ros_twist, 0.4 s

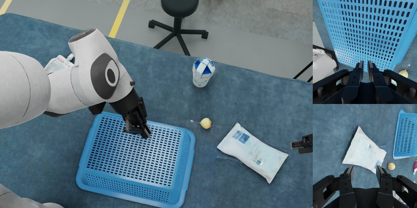R 396 -424 104, -11 68 -73, -10 72 69, 42. L 311 32 169, -29 -50 -82, 93 4 -36, 10. Camera 18 -76 1033, 40 10 -91, 24 -97 0

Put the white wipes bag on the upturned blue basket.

right_twist: {linear: {x: 0.001, y: -0.003, z: -0.047}, angular: {x: -0.01, y: 0.00, z: 0.01}}
right_gripper: {position: 0.042}
left_twist: {linear: {x: 0.022, y: -0.092, z: -0.004}, angular: {x: 0.07, y: -0.20, z: -0.39}}
left_gripper: {position: 0.010}
